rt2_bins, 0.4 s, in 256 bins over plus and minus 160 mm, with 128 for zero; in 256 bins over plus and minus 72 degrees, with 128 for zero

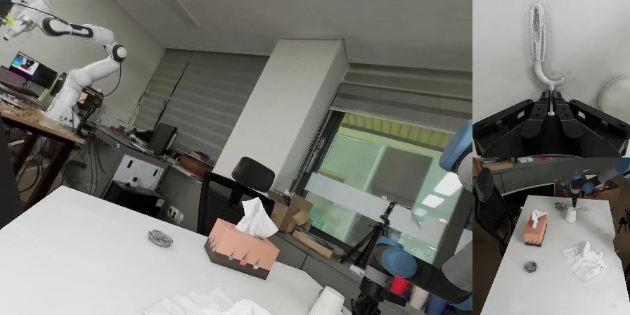R 583 -366 36, -4 0 -100, 0 100 0, 4. Camera 54 472 300, 94 -34 7, -33 -83 45

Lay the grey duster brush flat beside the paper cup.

0 128 128 128 128 128 128 159
